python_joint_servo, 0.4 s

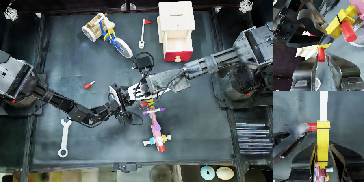R joints 11 11 8 -12 72 94, -48 -76 112, 19 2 -98, 21 -98 2, 21. L joints -23 25 29 114 62 -85, -22 -36 109, 51 -84 -16, -47 -12 -87, 13. Camera -290 -27 914, 30 0 -95, -3 -100 -1
right.servo_j([0.198, 0.192, 0.140, -0.201, 1.254, 1.640])
right.gripper.move(0.021)
left.servo_j([-0.407, 0.444, 0.513, 1.989, 1.087, -1.484])
left.gripper.move(0.013)

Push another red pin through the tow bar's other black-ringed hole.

right.servo_j([0.204, 0.190, 0.143, -0.210, 1.255, 1.649])
right.gripper.move(0.000)
left.servo_j([-0.428, 0.428, 0.532, 1.967, 1.096, -1.478])
left.gripper.move(0.030)
